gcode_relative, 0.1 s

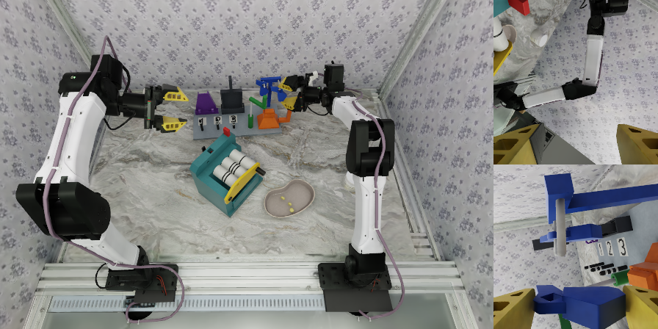R 589 -128 153, 35 90 -26, -17 -22 -96, 59. L 336 156 353, 13 -94 -31, 56 -19 81, 49. Camera -112 -3 855, 50 1 -86, 0 -100 -1

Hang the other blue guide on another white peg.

T1 G91 G1 X2.0 Y0.1 Z-0.4 A0.0 B0.0 C0.0 S17.1
T2 G91 G1 X0.0 Y0.0 Z0.0 A0.0 B0.0 C0.0 S49.9
